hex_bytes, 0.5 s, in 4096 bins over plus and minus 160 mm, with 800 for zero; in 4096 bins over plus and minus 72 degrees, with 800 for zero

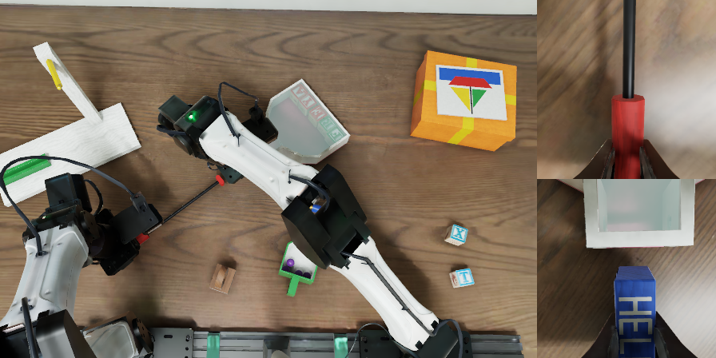R -34 858 338, 30 93 20, 59 -1 -81, 18. L -249 859 162, 18 97 14, 63 -1 -78, 16. Camera 892, 2 95 33, 100 -2 0

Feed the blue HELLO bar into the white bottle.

839836877800800800FFF800800800800800800FFF
